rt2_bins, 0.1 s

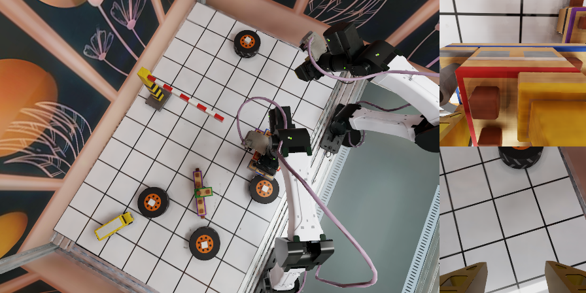R 240 -379 182, 54 -16 -83, -29 -96 0, 47. L 208 -54 143, 0 0 -100, -1 -100 0, 63. Camera 302 123 924, 8 -16 -98, -89 -46 0

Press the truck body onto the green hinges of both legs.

0 128 128 128 128 128 128 125 127 128 130 128 128 127 116
